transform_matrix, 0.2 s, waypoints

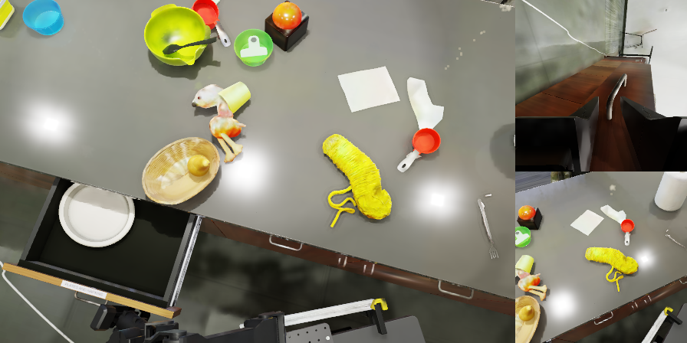R 147 457 -98, 54 73 -41, 22 35 91, 26. Camera 144 11 1011, 27 -6 -96, -22 -98 0
matrix: -0.810 0.220 0.543 0.147 0.585 0.350 0.732 0.457 -0.029 0.911 -0.412 -0.098; gripper: 0.026

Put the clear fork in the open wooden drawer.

matrix: -0.839 0.215 0.500 0.129 0.544 0.363 0.756 0.457 -0.019 0.907 -0.422 -0.089
